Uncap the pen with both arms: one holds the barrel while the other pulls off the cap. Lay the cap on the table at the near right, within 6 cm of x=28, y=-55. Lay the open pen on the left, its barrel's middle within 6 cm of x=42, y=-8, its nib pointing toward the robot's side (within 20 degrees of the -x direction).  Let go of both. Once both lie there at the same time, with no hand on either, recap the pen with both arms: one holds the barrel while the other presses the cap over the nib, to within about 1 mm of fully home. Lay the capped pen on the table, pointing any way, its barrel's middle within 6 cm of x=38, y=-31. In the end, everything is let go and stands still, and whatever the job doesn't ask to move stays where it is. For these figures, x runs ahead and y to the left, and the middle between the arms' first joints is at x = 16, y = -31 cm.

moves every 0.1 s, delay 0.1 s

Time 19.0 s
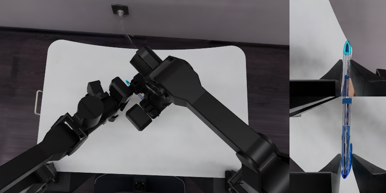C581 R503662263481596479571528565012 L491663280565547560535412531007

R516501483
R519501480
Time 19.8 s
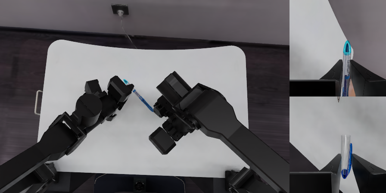C581 R520662248484597481573525564012 L487663281561551560540414532007

R550515488506507493490 L455502504492507535494
R551524488506507492490 L445506505488512538494
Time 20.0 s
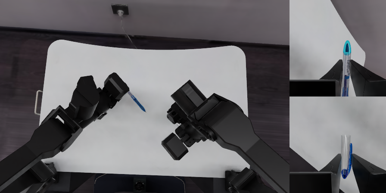C581 R530664245488598485577519561012 L480663282551565556558426534007

R551529489506507492490 L443511504486515538494
R545533490505505493490 L442521504482518536494
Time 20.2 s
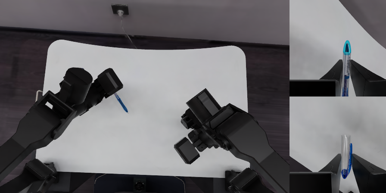C581 R540669242492599490581512558012 L468664282537582545578447533007

R539533492505505494490 L443527505479521534494
R524530495503503496490 L448532505477520527494
